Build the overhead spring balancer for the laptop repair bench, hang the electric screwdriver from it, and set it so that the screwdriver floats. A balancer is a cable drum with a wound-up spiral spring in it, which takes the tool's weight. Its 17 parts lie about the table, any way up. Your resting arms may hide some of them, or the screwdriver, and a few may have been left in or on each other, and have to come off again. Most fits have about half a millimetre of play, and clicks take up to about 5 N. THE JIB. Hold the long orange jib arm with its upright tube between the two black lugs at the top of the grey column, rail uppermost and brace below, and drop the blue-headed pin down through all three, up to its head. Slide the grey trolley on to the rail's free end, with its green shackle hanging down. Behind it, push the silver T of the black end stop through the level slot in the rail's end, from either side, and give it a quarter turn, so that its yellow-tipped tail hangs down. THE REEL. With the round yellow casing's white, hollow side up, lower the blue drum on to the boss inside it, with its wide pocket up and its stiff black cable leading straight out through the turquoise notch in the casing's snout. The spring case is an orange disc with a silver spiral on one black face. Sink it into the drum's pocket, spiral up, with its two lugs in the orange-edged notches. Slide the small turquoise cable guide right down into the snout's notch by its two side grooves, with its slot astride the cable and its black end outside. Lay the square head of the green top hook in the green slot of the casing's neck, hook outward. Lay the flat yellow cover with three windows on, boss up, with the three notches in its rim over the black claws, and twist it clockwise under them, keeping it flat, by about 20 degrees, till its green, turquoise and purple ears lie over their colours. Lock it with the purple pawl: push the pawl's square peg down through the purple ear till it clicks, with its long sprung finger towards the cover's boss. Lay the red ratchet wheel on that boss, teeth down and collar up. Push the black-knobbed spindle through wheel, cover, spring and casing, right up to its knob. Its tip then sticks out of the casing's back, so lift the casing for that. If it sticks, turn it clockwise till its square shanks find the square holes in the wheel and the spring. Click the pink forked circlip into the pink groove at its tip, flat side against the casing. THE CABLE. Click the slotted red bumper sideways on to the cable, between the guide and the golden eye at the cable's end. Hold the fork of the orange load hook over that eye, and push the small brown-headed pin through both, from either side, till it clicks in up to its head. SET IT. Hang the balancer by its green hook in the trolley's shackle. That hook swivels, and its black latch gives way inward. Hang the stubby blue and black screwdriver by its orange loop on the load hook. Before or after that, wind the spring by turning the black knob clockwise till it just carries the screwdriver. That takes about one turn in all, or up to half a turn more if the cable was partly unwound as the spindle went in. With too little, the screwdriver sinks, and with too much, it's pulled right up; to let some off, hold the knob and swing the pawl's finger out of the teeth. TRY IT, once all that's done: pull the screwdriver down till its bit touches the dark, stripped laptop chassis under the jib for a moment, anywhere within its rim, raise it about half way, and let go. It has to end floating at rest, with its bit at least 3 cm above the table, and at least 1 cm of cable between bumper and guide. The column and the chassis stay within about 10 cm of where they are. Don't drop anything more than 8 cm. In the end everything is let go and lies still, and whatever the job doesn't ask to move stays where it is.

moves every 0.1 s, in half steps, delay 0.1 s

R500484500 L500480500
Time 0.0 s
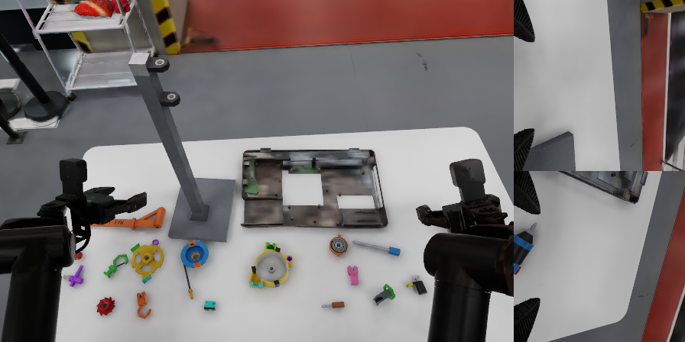C555 R603691359516571569596473505095e559653242 L408699377529562573595486474095e410642250

R500466500 L500458500
R500462502502502502483 L498448502500502502491
R498470502504504504483e534498498 L498452500500504502491
R498486498504506504465e537502490 L500468500498508504471
R502494494502506502472 L500486498498512508474
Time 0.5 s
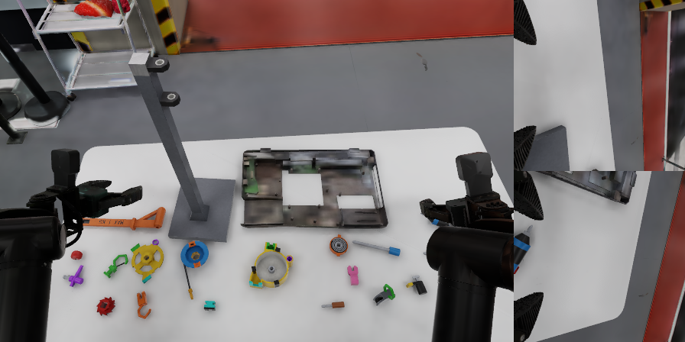C555 R602685358516571569597476502081e561653243 L408690376530564571595487472087e407640250

R494502494502506506464 L498496496496514510461
R492502494504508508475 L496500492494514508472
R490504490507516514480e491506486 L496498492494520510476
R487506483511522519490e493508480 L496500490491526514487
R487504479511522521495 L495500488489530518493
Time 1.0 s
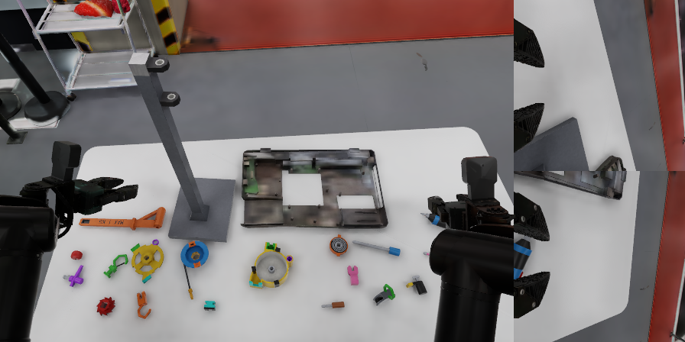C555 R601685357518569570598483491038e561653241 L408689374536569562590492458043e403635253

R487506477511524525500 L495498488489534518500
R487506479511526527500 L493498488491534518500
R489506477511526527500 L493500486491534520500
R489506475509524528500 L495500484491534520500
R491508476509524528500 L495498486491534518500
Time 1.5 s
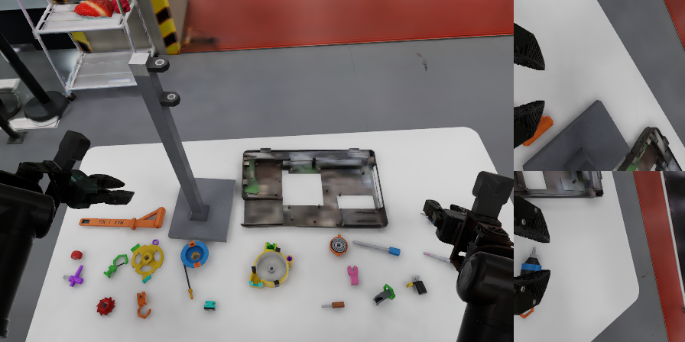C555 R597686352519566573595508469035e560656233 L408689370541580543574499432039e398625259

R491506478507524528500 L491500486493534520500
R491510476505524530500 L491500486493532520500
R493508480505522530500 L493500482493532522500
R493512480503520530500 L493498484493532522500
R493512480500520532500 L495498482493532524500
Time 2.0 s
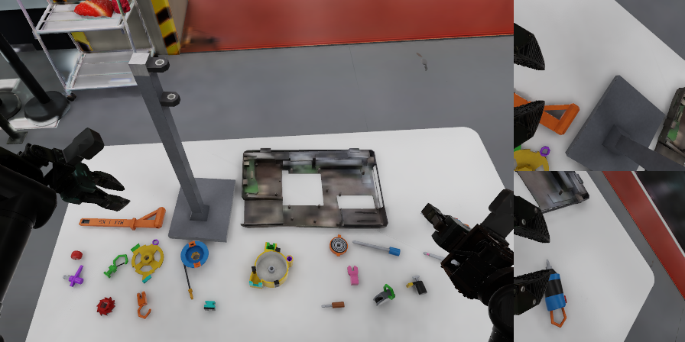C555 R594687347516566574580534451035e562657226 L407690365537590525549504413039e398619265

R491512480498520534500 L495498484495530526500
R493510482496518534500 L497500484495530526500
R491508484494518532500 L495500482493528528500
R493506486494518532500e510500496 L495498482493526528500
R489506487492516534500e510500498 L497496484493528528500
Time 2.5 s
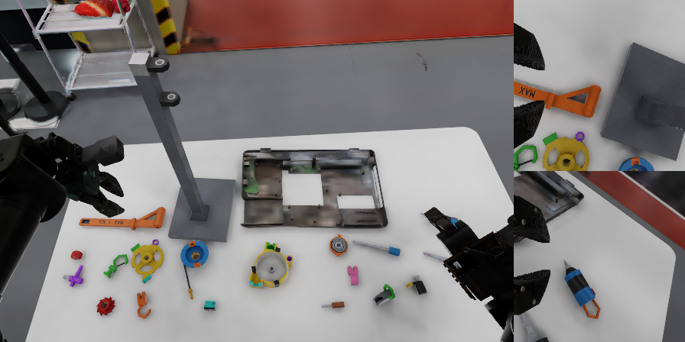C555 R591688343508571570557554438035e562657224 L406690360520597511523507403039e399616267

R493510484488516533500 L495498482491526530500
R493504488489516531500 L495498482491526530500
R490500492489516531500e507498512 L499498486491522526500
R488502491487516531500e514498511 L499498488491518522500
R490504490485514531500 L502498496495512512500
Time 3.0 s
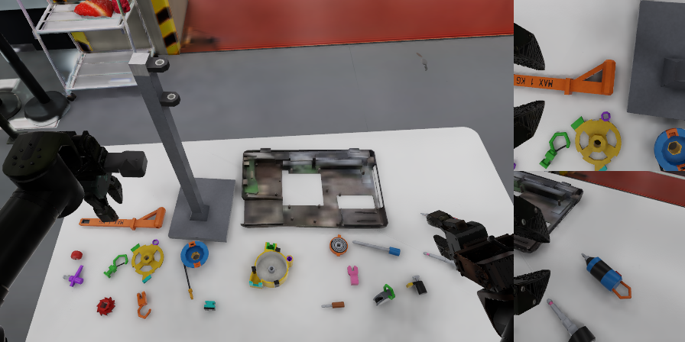C555 R589690339496579561529560425035e563657227 L404690355496600501501501400039e399614269

R488502491485514531500
R492500494483514529500
R488500493481514529500e523494515
R490498496479514527500e558492495
R493504488477512523500
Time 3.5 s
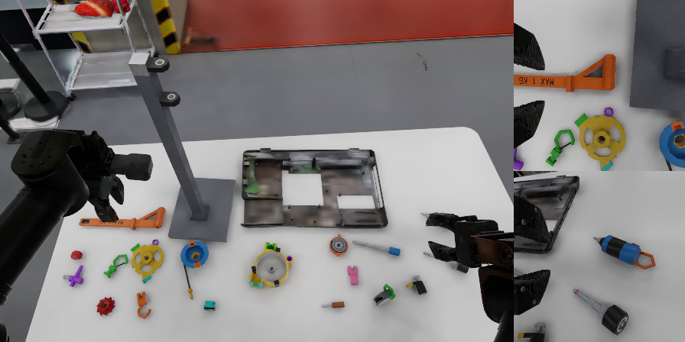C555 R586690337480585549502550414035e567655231 L404690354493600500497499400039e400614270

R493506484475512523500 Le496488504
R493510482471510521500e615462485 Le496486504
R497510482469510517500e608454501 L496498500
R499508484469510517500
R497504488471510517500
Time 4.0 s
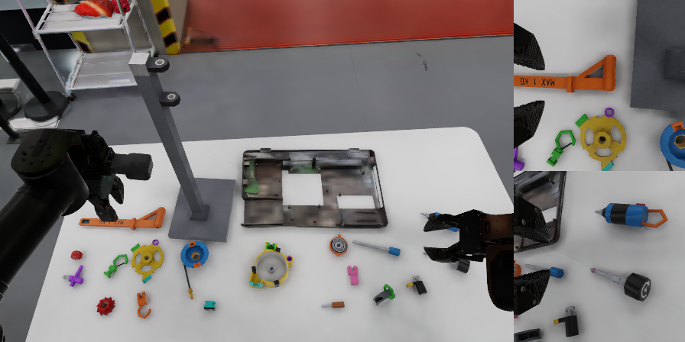C555 R584691333466589531481526405035e591648229 L404690355493600500497500400039e400612270

R496500490471510517500
R498500492473508513500e557448533
R502498494476508509500e545454532
R502498498488504503500
R502498502
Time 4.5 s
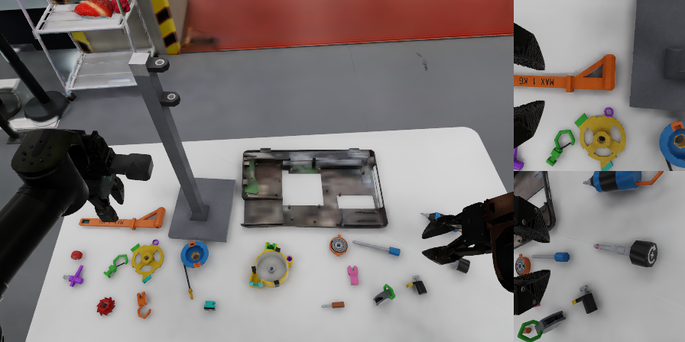C555 R582692330456589514472500404035e603637236 L404690354493600500497499400039e400612270

hold
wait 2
R488522505 L496526502500502498500
R474544509500502500500 L490550504502504494500
R466552506 L490562498
R470546507e502496508 L492558496498500496500
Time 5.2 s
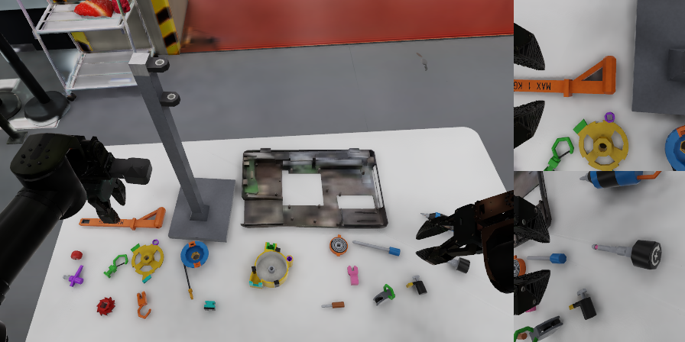C555 R579697332456589514471500404035e602638237 L403695356495600502495501400039e401613270

R478536507e510490508 L498548498
R490526502498502498500 L494536496498502498500
R490520504 L498530496
R488518503 L500526496
R490516504 L502522496
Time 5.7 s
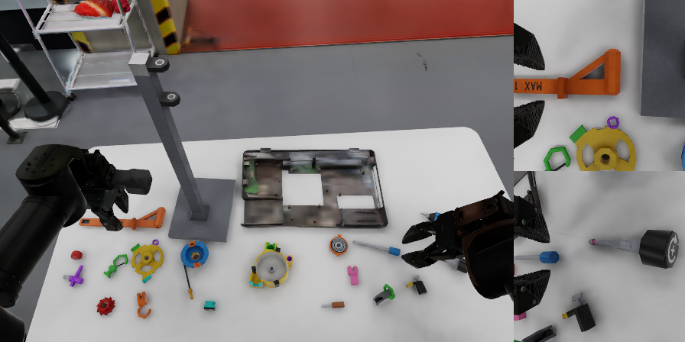C555 R575705333456589514469500405035e602638239 L402705356497600501494501400039e405615272

R492514504e502496504 L500520496
R492514504e504496504 L498520496
R498508500 L500512496
R498508502 L500512496
R496510502 L500516498
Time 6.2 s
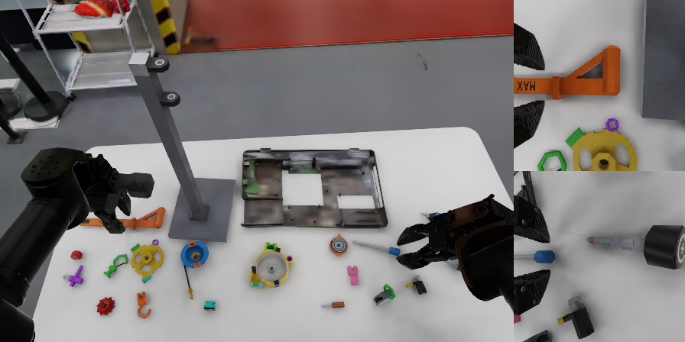C555 R573708333456589514470500405035e601638239 L402708356498600501494501400039e407616273

R494506502 L500514496
R496502502500500500465 L500506496500500500461
R498500502500500500465 L500502498500500500461
R500502500500500500475 L498504498498500500471
R500502500500500500485 L500504498498500500481
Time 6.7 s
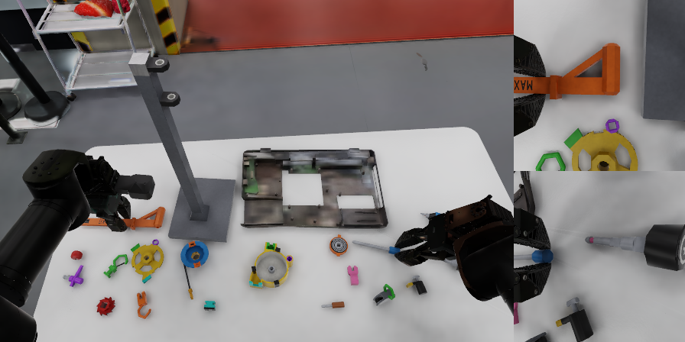C555 R573709334456589514469500405017e601638240 L402710356498600501494501400020e408616273

R500500500500500500484 L500502498500500500481
R500500500500500500484 L500502496500500500481
L500504496
hold
hold
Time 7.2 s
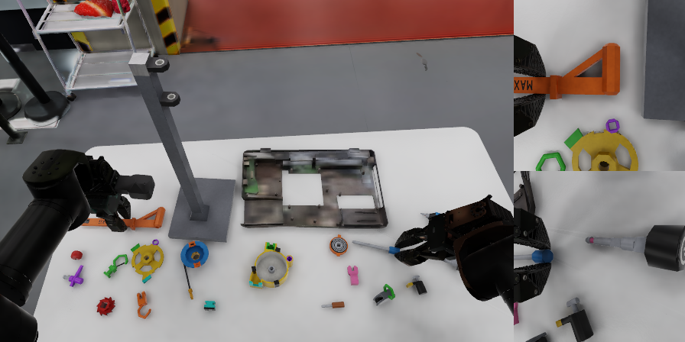C555 R573709334456589514470500405017e601638240 L402710356498600501494501400020e407616273

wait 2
R500480500 L500482498
R500460500 L500460498
R498438504504498498490 L500438504504500498490
R496428504506496498490 L502428506506498498490
R478422507514486497490 L504430504514492493490
R465422510520480493490 L510434504523488487490
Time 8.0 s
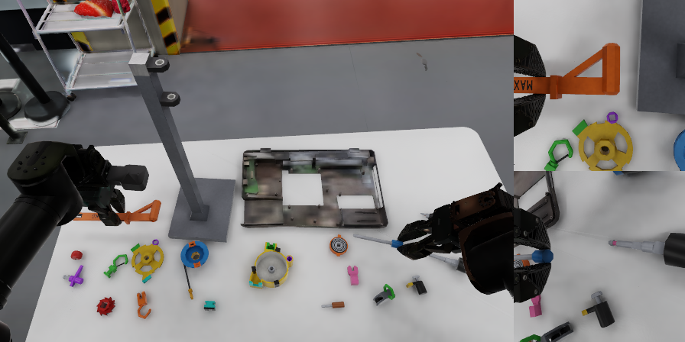C555 R571697334456589515472502404017e604636239 L402698355499600503496503400020e399614268

R453422512525476489490 L506436500527484483490
R449422512527474489490e524476499 L512434501529484481490
R445422509527472489490e526472505 L510434498529484479490
R449420512527470487490 L510432498527484479490
R447420514527470485490 L508430496525482479490
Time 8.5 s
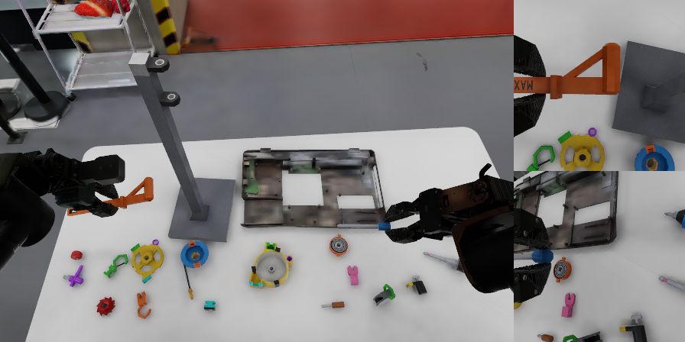C555 R559678337460588525495525403017e608631239 L405681356513595528514527405020e385612253

R449420514527472485490 L512428499525482477490
R447418514527472487490e519464527 L510426498525482475490
R447418514525472487490e519458531 L510424496523482475490
R449418514525470485490 L510422496519482475490
R447418514527470485490 L512420497519482473490
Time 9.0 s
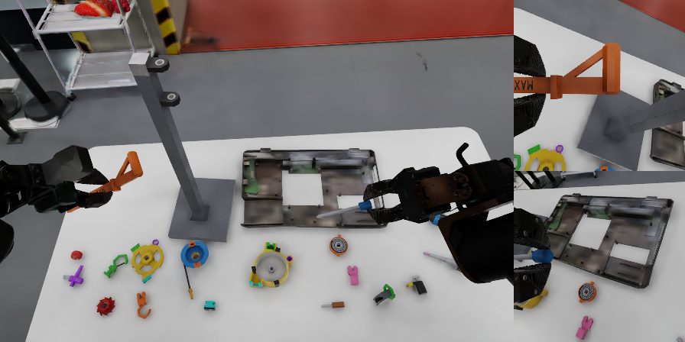C555 R545659340463586535523545413017e611625245 L408663356526582551538540417020e376608239

R447418514525472485490 L510416498517480473490
R443418513525470485490e502456544 L508416496515482473490e488490463
R443416513525470487490e504448546 L512410499513482471490e493500470
R451416514525470485490 L512410499511480469490
R449416514523470485490 L514406501510482466490
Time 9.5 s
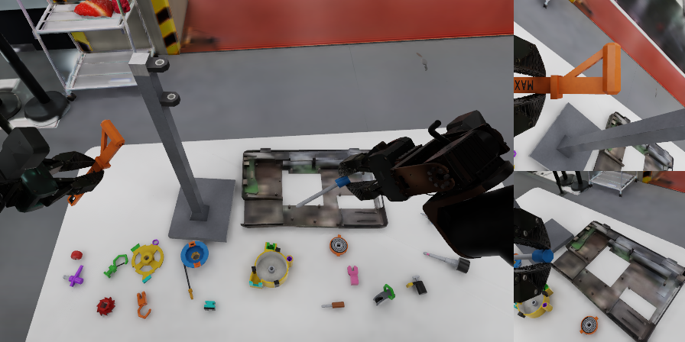C555 R532640343463583543550556434017e610616255 L412642355536565567562537431020e373605231

R447418514523470485490 L514406499508482466490
R447418516525470487490e490444546 L514402501506482466490
R447418514523470487490e492436544 L518398501506482466490
R453418514523470485490 L516394503504482466490
R449416514523470487490 L518392501502482466490
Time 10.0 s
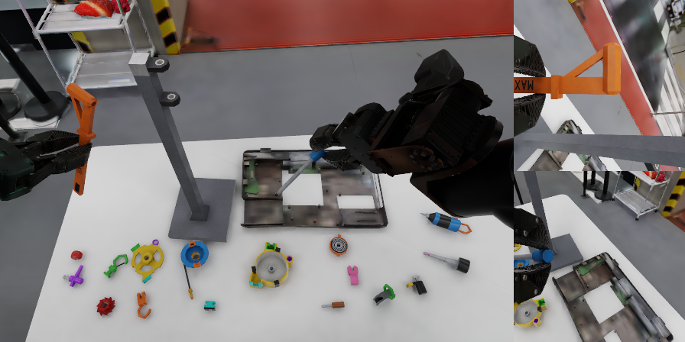C555 R519621346461578548572559463017e606606266 L415620355541552575582516445020e375611232

R447422512521470489490 L514390503502482466490
R447422512523468489490e480436535 L516390503500484466490
R470450509514482495490e493450518 L510426504501492480490
R496476504504496498490 L508458504506500492490e501492512
L498490502e492492494
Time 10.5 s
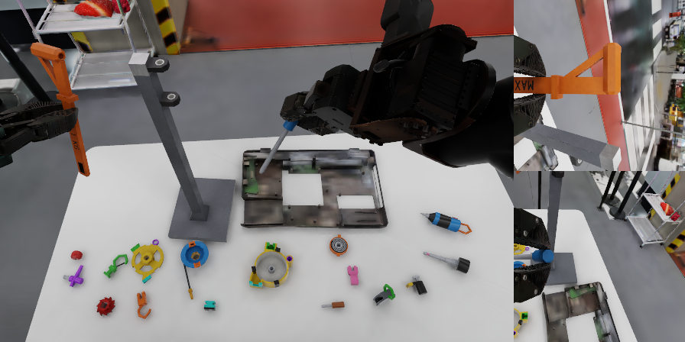C555 R508605348456574551582556489017e601595275 L419601355543543580589494455020e382615246

L496498500
L498496500
L498496500
L498494500
L500496500
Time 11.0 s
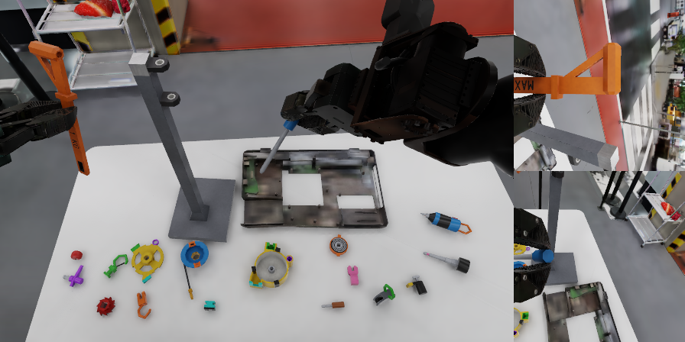C555 R508605348456574551582556489017e601594275 L419600355543542580589494455020e382614246

hold
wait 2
R480472505510488494490 L506464500497492486490
R459442510518474491490 L512430499493484472490
R445422513522470491490 L534418498496486464490e501472528
R447422514522470491490 L542438494492484462490e479472487
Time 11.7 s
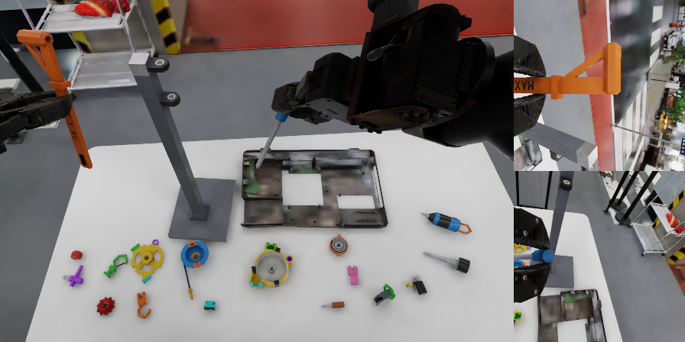C555 R504599349454572551585552503017e598590278 L420592355541539582591483462020e384614251

R449428512522470493490e467434522 L559472491488484463490
R455430512520474493490e469434519 L567506487486486467490
R471450511514484493490 L555518491489492479490
R466450508516482495490 L555514491491492480490
R461446510518476495490 L563506489493488474490
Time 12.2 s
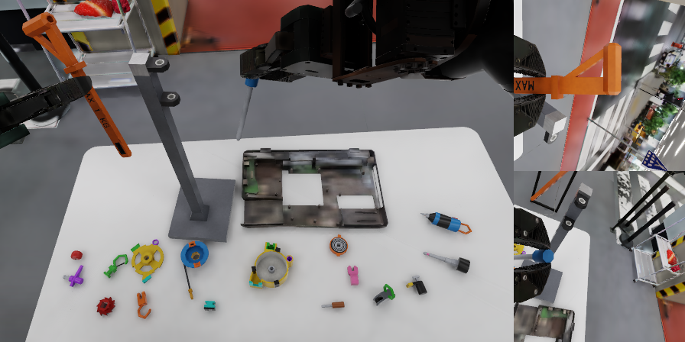C555 R493583351447567551584543531017e589577283 L433585353540534585587456477020e384616249

R468452508514482497490 L559512489495494480490
R468450508516482497490 L557510491493494480490e524536499
R460444508520476495490 L560504491493488472490e536544504
R468452506514482497490 L555508489495494480490
R468450506516482497490 L555510489495494480490
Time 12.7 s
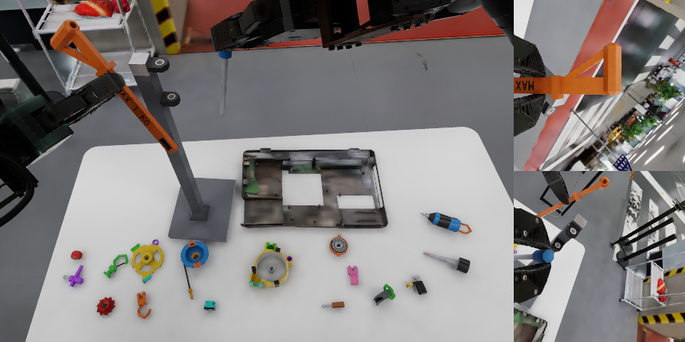C555 R485572353439562549578533553017e580568286 L447585351538529588577437488020e391626249

R461444510520478495490 L560504491495488472490
R468450504516484497490 L557508489495494478490
R466448502516482497490 L555506489497494478490
R462444508520476497490 L556502493497490472490e552540498
R468450504516484499490 L555506489497496478490e534526496
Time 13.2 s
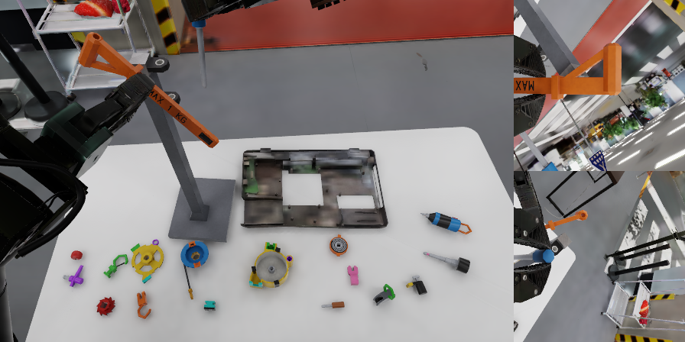C555 R477561355433558547567521571017e570557285 L458585349535524590562421497020e404637251

R468450502516484497490e483446479 L551508490497494478490
R460446506522478495490e481438473 L559506491497490472490
R476452509520486495490 L555506489497496478490
R467478512514488497490 L555508489499496476490
R453498522514488497490 L560512491502492468490e557534473
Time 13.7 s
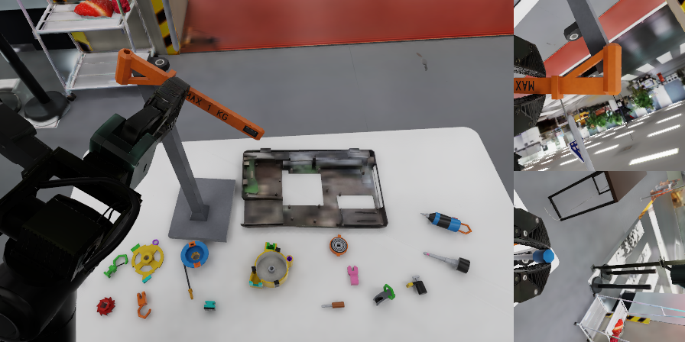C555 R468549356426552543555508583017e563546282 L470585347533517593543410501020e418646250

R447526522510492496490 L577524486500494464490e558536461
R449546522 L573530485500494466490
R469540517 L551522488499498478490
R486520505 L549522490501498476490e527514473
L552518496504492468490e538516468
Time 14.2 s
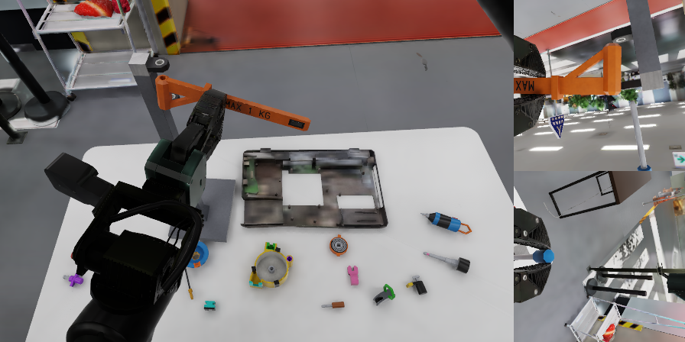C555 R458554361425551543551503586017e557548283 L483588345529506595516401501020e434653242

L557524519499490478490
Re508492496 L540512538501486488490
Re508490494 L524500541502486492490e534488536
R506500502 L518498535500488496490e508482544
L511494531502490500490
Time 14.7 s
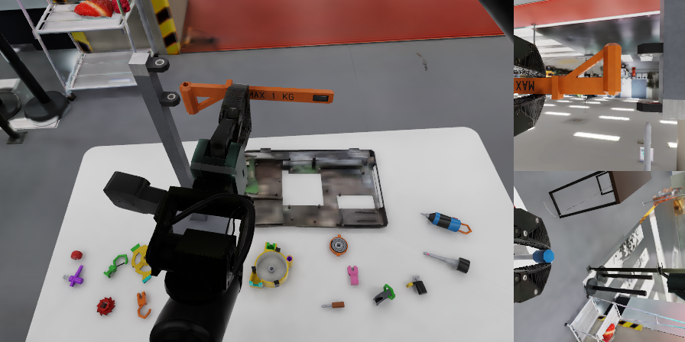C555 R458555361425551543551503586017e557547282 L491591352518501598500400501020e444654243

L509494524502494500490
L507496518500496500490e490484534
L505496514500496502490e480480541
L507494514502496504490
L505496514500496502490
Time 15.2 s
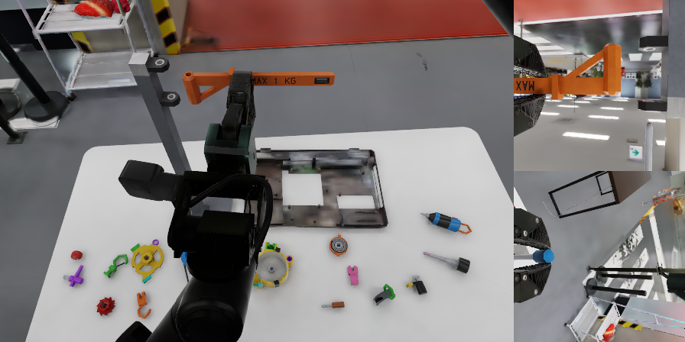C555 R458555361425551543551503586017e558547282 L492590358512500599500400500020e443650252

L505496514500496500490e489482531
L503496512e478478537
L506498506
Re504492494 L506500500
Re504492496 L504502498
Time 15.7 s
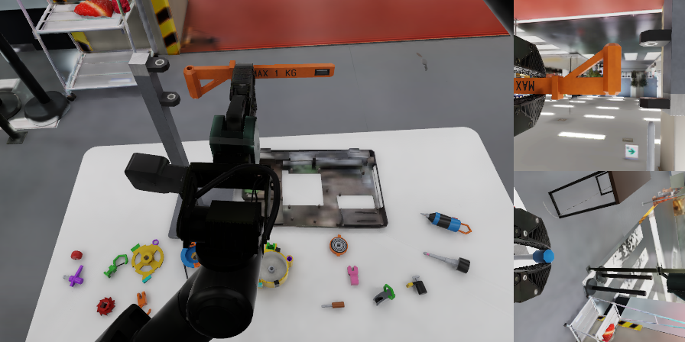C555 R458555361425550543551503586017e558546282 L492589360510500600500400500020e441647257

hold
hold
hold
hold
hold
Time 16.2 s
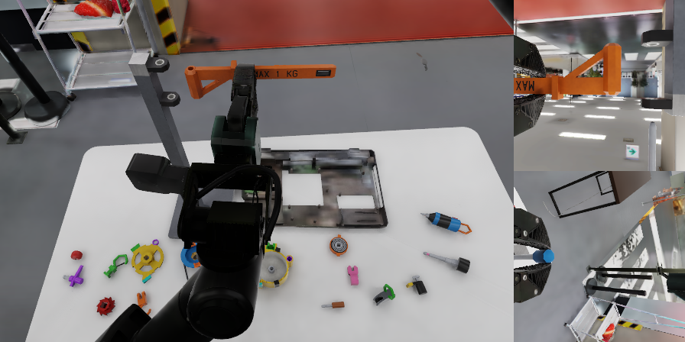C555 R458555361425551543551503586017e558546282 L493590360510500600500400500020e441647257

hold
hold
R498510498502500502490 L488500501
R498522498504498502490 L474500501502498500490
R500522498 L466498500
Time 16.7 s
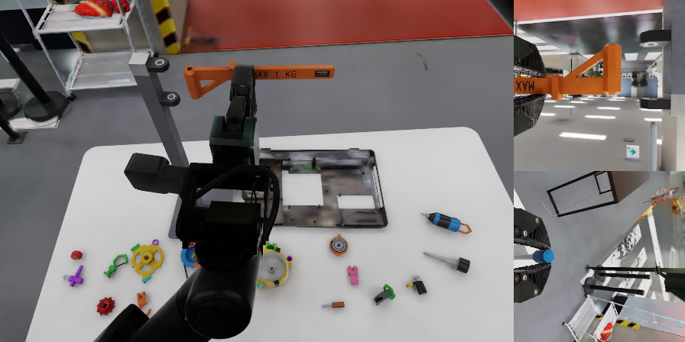C555 R458555361425549543551502586017e559546282 L491590360510500600500400500020e440646257

R502510500 L470500501e447484516
L476498499e447478522
L486492499
L480492501
L474492503
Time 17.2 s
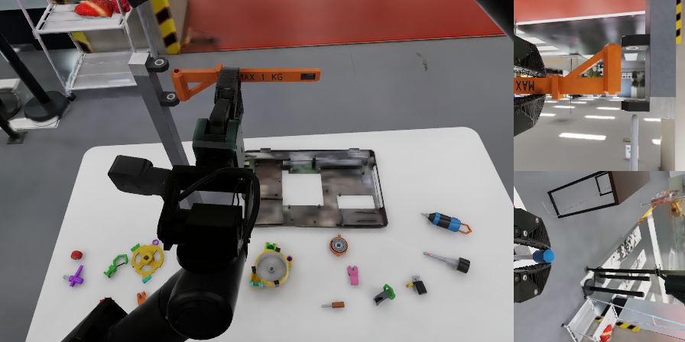C555 R458557361424549543550502586017e561548283 L487591360510500599501400500020e431644259

L476492503e474488507
L476494503e472486509
L478496503
L480496503
Re504490494 L484496503
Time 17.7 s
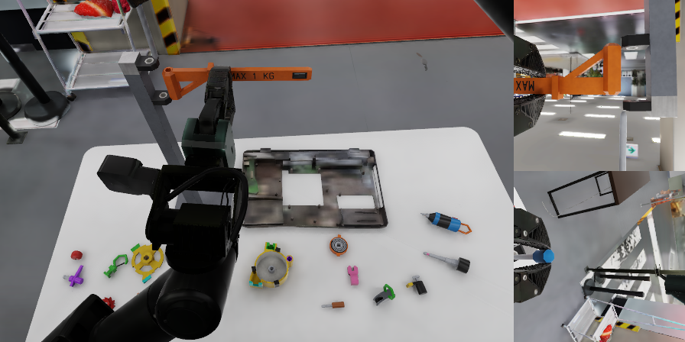C555 R458557361424549543550502586017e562548283 L484590360510500599501400500020e427643260

Re504490494 L488496503
L488496503
L488496503
L492498502
L496500502
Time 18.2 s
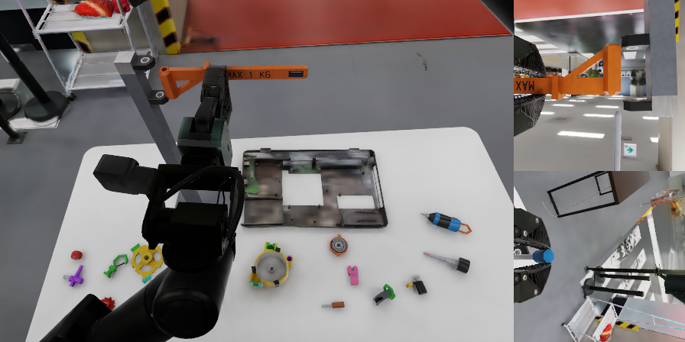C555 R458557361424549543550502586017e562547282 L482590360509499600500400499020e426642259

L496500500
hold
hold
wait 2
R500496500 L500500500
R500492500 L502500500
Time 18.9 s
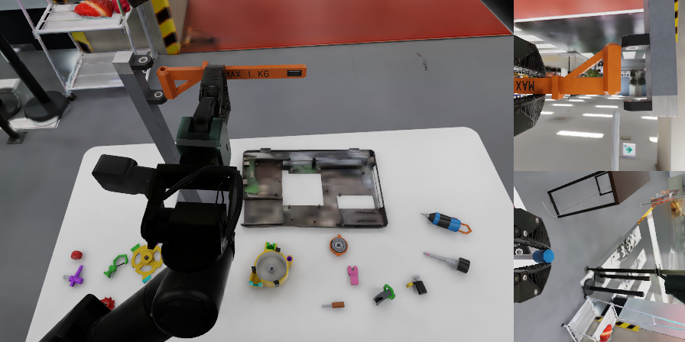C555 R458557361424549543550502586017e562547282 L482589361509499600500400499020e426642260

R500494502 L506500500
L508500500
L512500499e498492510
L512500499e497490512
L514500501
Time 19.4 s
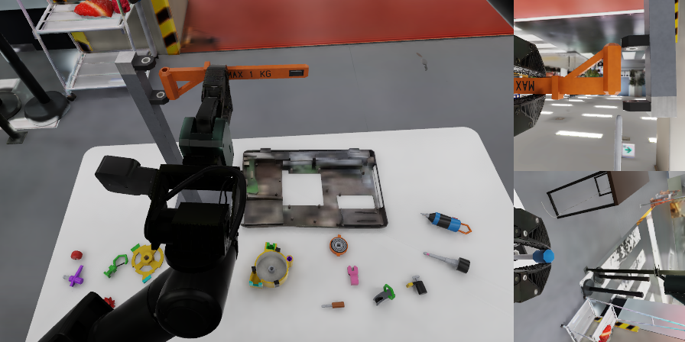C555 R458556361424549543550502586017e562547282 L483590360509500600500400500020e427642260

L514498501
L514498501
L512496499
L510496498
L510496498e495490512
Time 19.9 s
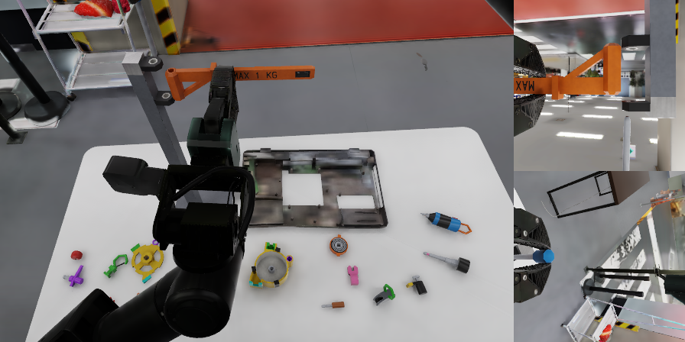C555 R458556361424549543550502586017e561546282 L485590360509500600500400500020e428641261

L510494500e493486514
Re504490494 L510494500
Re504490494 L510494500
R504498502 L508494500
L508494500
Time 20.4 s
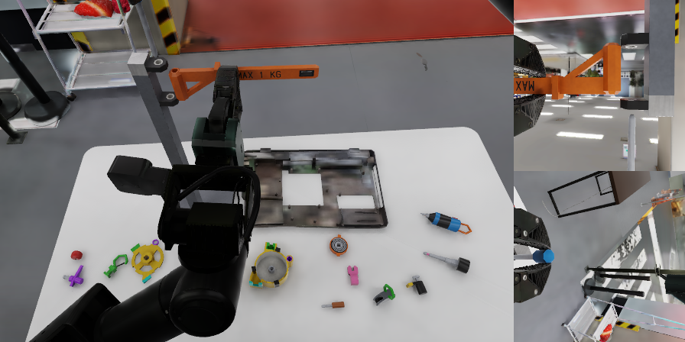C555 R458556361424549543550502586017e561546281 L486589360508500600500400500020e428640263

L510500498
L510500498
L510500498
L510500498
L510500498
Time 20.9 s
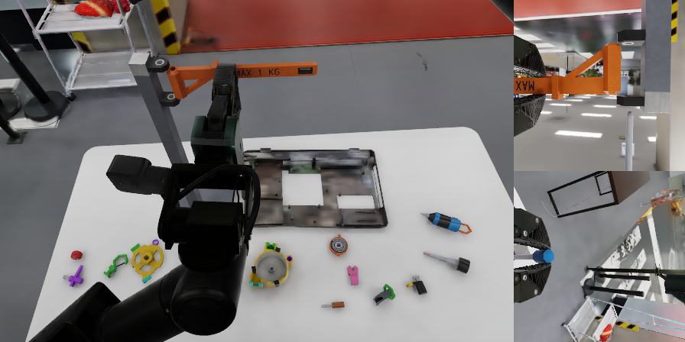C555 R458557361424549543550502586017e562545281 L486589361508499600500400499020e428640263

L508502498
L506502498
hold
hold
hold
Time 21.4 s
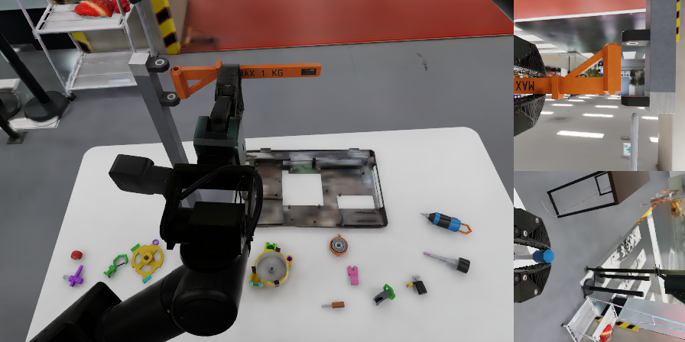C555 R458556361424549543550502586017e562545281 L487589360509499600500400499020e428640264

hold
R500500498 L498500500
R502502498500500496490 L496500500502500502490
R502502498 L492500502
R500502500500500496490 L488502501
L488500499
L490498500e484490505
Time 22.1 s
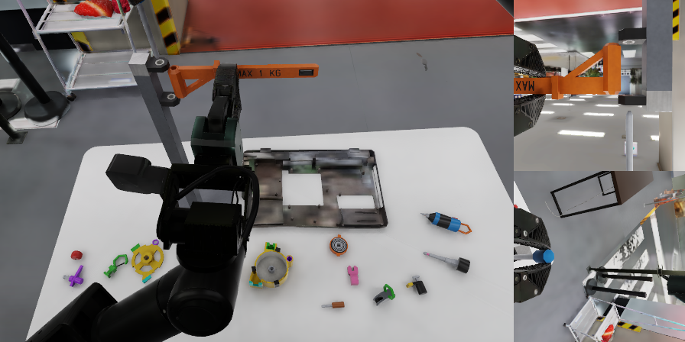C555 R458557360425551543550501587017e561544281 L486589360509499600501400498020e426639263

L494500500e488492505
hold
hold
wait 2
R502502500 L496500500
R502504500 L492500502
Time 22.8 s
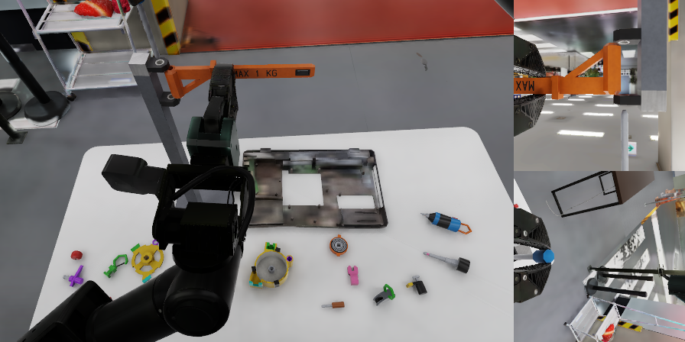C555 R458557361425551543550501587017e561544281 L485589360509499600501400499020e425638264

R504506500 L488498501
R504506500 L484498501
L486500501
L486500499498500500490
L492500500
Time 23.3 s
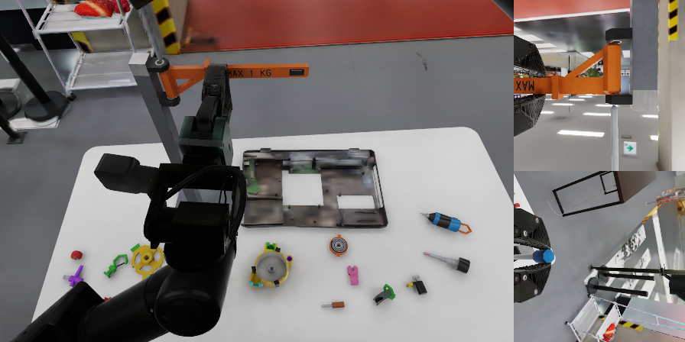C555 R459558361426551543550500586017e561545281 L482589361509499600501400499020e422638263

L496498500
hold
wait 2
R500502500 L498498502502500498490
R500504500500500502490
R500508500
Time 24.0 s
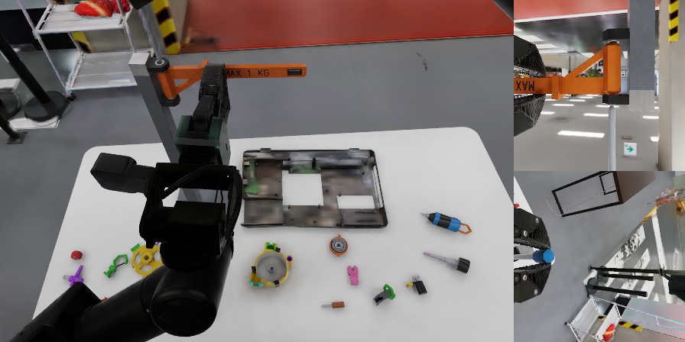C555 R459558361425551543550501587017e562545281 L482589361510499600501400499020e422638263

R502512500
R500514500
R500516500
R500512500
R502512500
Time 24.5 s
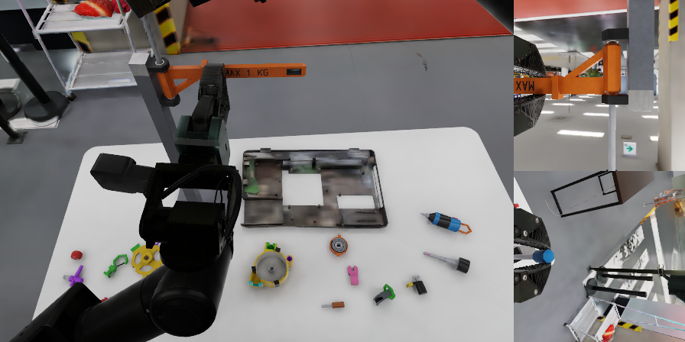C555 R459561361425550543550501587017e564547282 L482589361509499600500400499020e422638263

R502512500
R502512500
R502510500
R502512500
R500510500
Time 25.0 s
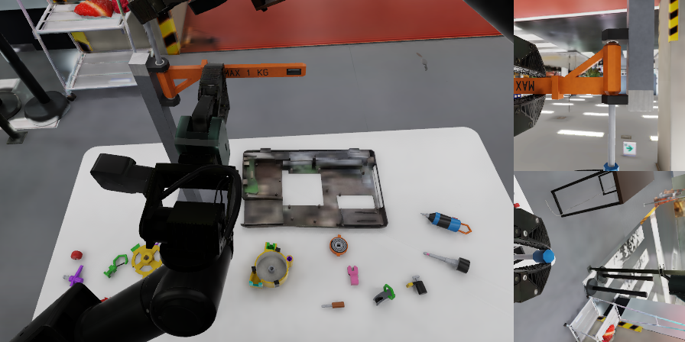C555 R459563361425550543550501587017e565548282 L481589361509499600500400499020e422638263

R500508500
hold
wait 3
R500504500500502500507 L500500500502500500507
L500502500
R502510500 L500502500500500500514
